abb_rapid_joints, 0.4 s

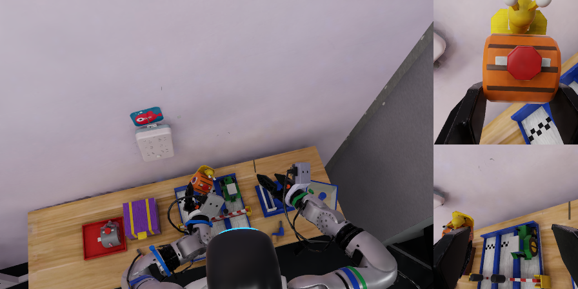R joints -27 -73 45 -11 111 4 1, 334 -121 203, 73 57 -38, 23 -73 -64, 76. L joints -32 29 -60 -9 -29 34 59, 330 83 147, 96 4 -26, -13 -78 -62, 51. Camera -32 31 1159, 44 -1 -90, -5 -100 -1
T_ROB_R: MoveAbsJ [-27.4,-72.7,44.9,-11.3,110.8,4.1,0.9], vmax, fine, tool0;
T_ROB_R: g_MoveTo 75.7;
T_ROB_L: MoveAbsJ [-31.6,29.3,-60.2,-9.2,-29.0,33.8,58.7], vmax, fine, tool0;
T_ROB_L: g_MoveTo 50.7;

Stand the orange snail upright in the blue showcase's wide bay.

T_ROB_R: MoveAbsJ [-20.1,-57.5,39.5,-19.3,107.9,-3.8,-8.9], vmax, fine, tool0;
T_ROB_R: g_MoveTo 76.2;
T_ROB_L: MoveAbsJ [-34.1,30.9,-67.8,-4.1,-17.1,27.0,59.3], vmax, fine, tool0;
T_ROB_L: g_MoveTo 8.6;
